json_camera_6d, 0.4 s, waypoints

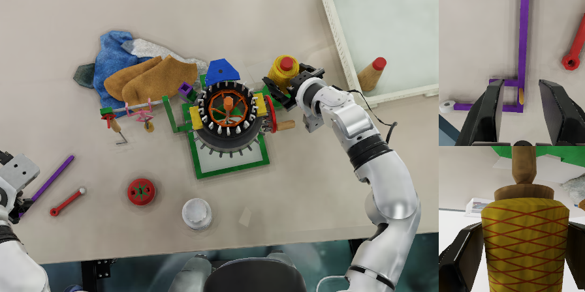R 128 -138 893, -44 -45 78, -82 55 -14, 62. L -385 103 880, 5 9 99, 78 61 -9, 30. Camera 927, 0 -26 -96
{"right": {"position": [0.128, -0.138, 0.893], "rotation": [0.361, 0.706, 0.610, -0.825, 0.547, -0.144], "gripper": 0.062}, "left": {"position": [-0.385, 0.103, 0.880], "rotation": [0.618, -0.785, 0.036, 0.784, 0.613, -0.094], "gripper": 0.030}}

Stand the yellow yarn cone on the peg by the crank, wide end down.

{"right": {"position": [0.126, -0.137, 0.901], "rotation": [0.357, 0.707, 0.610, -0.827, 0.543, -0.145], "gripper": 0.022}, "left": {"position": [-0.386, 0.102, 0.880], "rotation": [0.614, -0.789, 0.026, 0.787, 0.610, -0.093], "gripper": 0.032}}
